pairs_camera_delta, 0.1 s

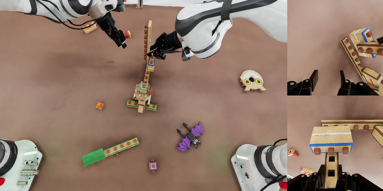R 35 -215 762, -70 14 70, -16 93 -34, 31. L -113 -261 802, 41 52 75, 64 42 -64, 47. Camera 790, 3 -37 -93

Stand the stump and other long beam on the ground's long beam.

R: position x=-14 y=+6 z=+10 rotation rx=-1.6 ry=-1.2 rz=+0.8 grip=-31 | L: grip=+1
